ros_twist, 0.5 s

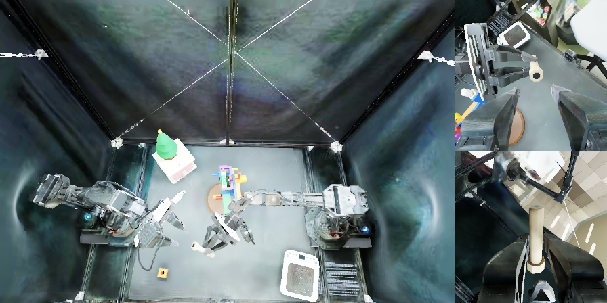R -140 71 357, -72 60 -34, -62 -36 70, 14. L -110 147 436, -35 -71 -62, -73 61 -29, 35. Camera -217 19 1256, 44 -1 -90, 1 -100 2

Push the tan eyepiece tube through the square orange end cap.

right_twist: {linear: {x: 0.002, y: 0.010, z: 0.022}, angular: {x: -0.01, y: 0.07, z: 0.00}}
right_gripper: {position: 0.000}
left_twist: {linear: {x: -0.001, y: 0.000, z: 0.000}, angular: {x: 0.00, y: 0.00, z: 0.00}}
left_gripper: {position: 0.036}
